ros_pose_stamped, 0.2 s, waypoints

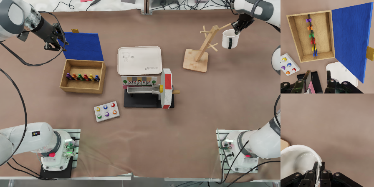R 650 -561 186, -11 -9 -99, 27 -96 6, 6. L 447 411 345, 1 -29 -96, 98 -17 6, 32. Camera -43 27 1046, 32 1 -95, 0 -100 -1
right_pose: {position: {x: 0.6498, y: -0.5611, z: 0.1861}, orientation: {x: 0.988, y: 0.134, z: -0.062, w: 0.039}}
right_gripper: {position: 0.0064}
left_pose: {position: {x: 0.4467, y: 0.4108, z: 0.3446}, orientation: {x: 0.760, y: 0.633, z: -0.090, w: 0.117}}
left_gripper: {position: 0.0320}

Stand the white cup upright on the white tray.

right_pose: {position: {x: 0.6801, y: -0.5295, z: 0.1910}, orientation: {x: 0.976, y: 0.204, z: -0.039, w: 0.064}}
right_gripper: {position: 0.0000}
left_pose: {position: {x: 0.4467, y: 0.4108, z: 0.3446}, orientation: {x: 0.760, y: 0.633, z: -0.089, w: 0.117}}
left_gripper: {position: 0.0323}
